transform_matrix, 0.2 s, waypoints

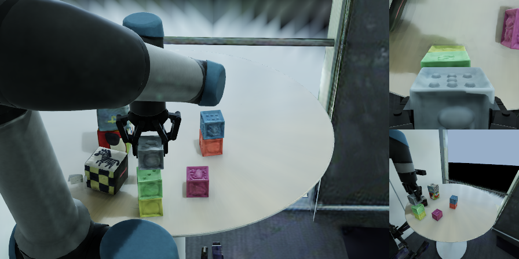R 369 23 173, 0 0 -100, 12 -99 0, 46. Camera -562 -97 873, 82 2 -57, 3 -100 0
matrix: 0.993 0.122 -0.004 0.369 0.122 -0.993 -0.001 0.023 -0.004 0.001 -1.000 0.173; gripper: 0.046

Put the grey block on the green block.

matrix: 0.992 0.122 -0.005 0.369 0.122 -0.993 -0.001 0.025 -0.005 0.001 -1.000 0.169; gripper: 0.006
